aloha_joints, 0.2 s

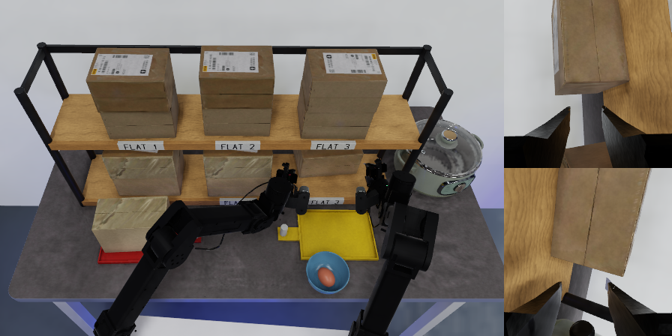R joints -18 108 56 30 -28 -107, 508 -388 101, 91 18 -37, 34 18 92, 44. L joints -50 132 95 21 -26 80, 470 -147 121, 87 -40 -30, -31 4 -95, 30. Camera -246 -16 1084, 61 -1 -79, 2 -100 2
[-0.870, 2.305, 1.663, 0.372, -0.453, 1.392, 0.33, -0.307, 1.889, 0.983, 0.532, -0.482, -1.876, 0.49]

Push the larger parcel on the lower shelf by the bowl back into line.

[-0.857, 2.400, 1.803, 0.300, -0.481, 1.370, 0.33, -0.317, 1.919, 1.006, 0.546, -0.526, -1.792, 0.41]
